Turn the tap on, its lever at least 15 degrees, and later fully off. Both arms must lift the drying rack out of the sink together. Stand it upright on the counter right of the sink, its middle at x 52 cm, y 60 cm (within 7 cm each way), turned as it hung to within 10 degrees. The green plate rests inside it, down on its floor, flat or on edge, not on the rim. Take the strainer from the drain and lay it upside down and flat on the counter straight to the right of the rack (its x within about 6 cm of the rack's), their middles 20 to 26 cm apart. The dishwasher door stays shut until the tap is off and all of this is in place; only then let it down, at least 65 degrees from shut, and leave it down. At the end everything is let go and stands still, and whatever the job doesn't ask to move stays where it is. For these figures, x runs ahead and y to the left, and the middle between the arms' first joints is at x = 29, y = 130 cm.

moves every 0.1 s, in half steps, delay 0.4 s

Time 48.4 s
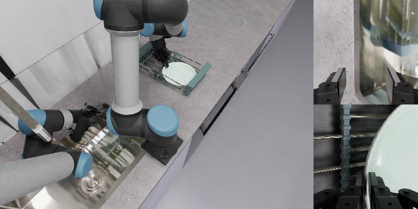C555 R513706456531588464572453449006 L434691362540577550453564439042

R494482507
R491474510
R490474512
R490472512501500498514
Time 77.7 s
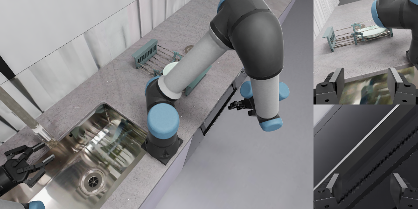C555 R605740403466589530406467490050 L409660313565521573570522432045

R443560467481546517500
R451548476484536514500
R461534483489528511500
R474520489493518509500
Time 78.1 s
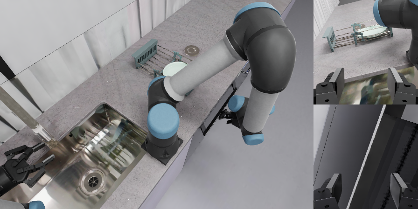C555 R594756395464589529416456531050 L409660313565521573570522432045

R487510494497508503500
R494506498
R496504499
R494504500
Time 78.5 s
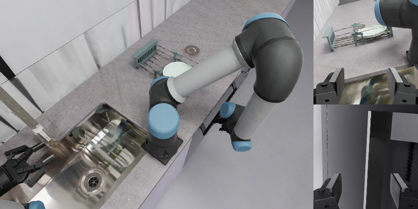C555 R586764391463589529429454552050 L409660313565521573570522432045

R496504501
R496502501
hold
hold
